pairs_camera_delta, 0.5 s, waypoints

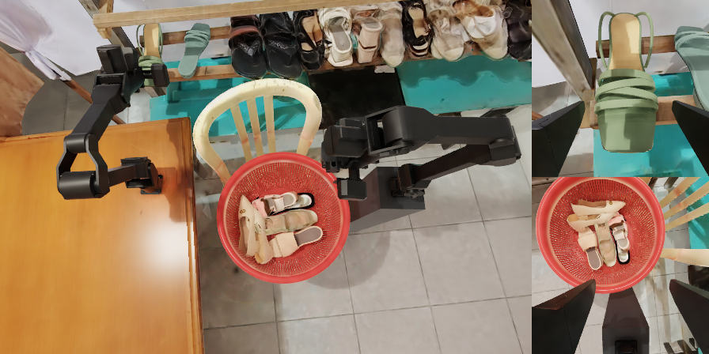R 177 -24 736, -24 23 94, 4 -97 24, 71. L -382 -337 922, 0 -58 82, 100 -1 -1, 86. Camera 921, -1 -27 -96

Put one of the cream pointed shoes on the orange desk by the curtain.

R: position x=+127 y=+4 z=+13 rotation rx=-1.0 ry=-8.6 rz=+2.6 grip=+1 | L: position x=+6 y=-1 z=-2 rotation rx=-0.5 ry=+1.0 rz=+0.3 grip=+1
